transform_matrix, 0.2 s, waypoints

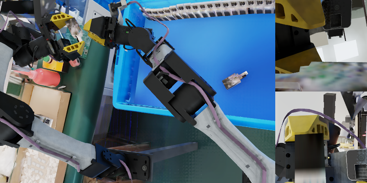R 402 293 316, 11 92 38, -6 39 -92, 43. L 391 318 350, 48 -80 -37, 88 45 17, 81. Camera 147 -192 882, 11 48 -87, 6 -88 -47
right matrix: 0.992 -0.058 0.110 0.402 -0.079 0.387 0.919 0.293 -0.096 -0.920 0.380 0.316; gripper: 0.043
left matrix: -0.032 0.879 0.476 0.391 0.408 0.446 -0.797 0.318 -0.913 0.169 -0.372 0.350; gripper: 0.081

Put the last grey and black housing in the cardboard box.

right matrix: 0.983 -0.114 0.143 0.386 -0.098 0.333 0.938 0.244 -0.155 -0.936 0.316 0.321
left matrix: -0.039 0.840 0.541 0.347 0.500 0.485 -0.718 0.324 -0.865 0.243 -0.439 0.367; gripper: 0.066
